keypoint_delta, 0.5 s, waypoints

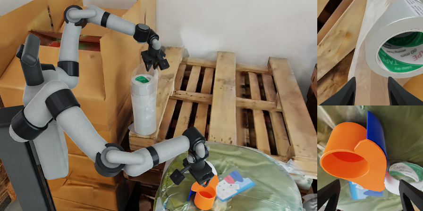R 157 906 805, 20 97 13, -49 -1 87, 69. L -39 701 1323, -15 97 20, -83 -1 -55, 37. Camera 1053, 0 57 82, 100 0 0

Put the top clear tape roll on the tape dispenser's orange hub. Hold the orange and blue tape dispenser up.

R514562512500500493495503500 L500553497498500497505500503
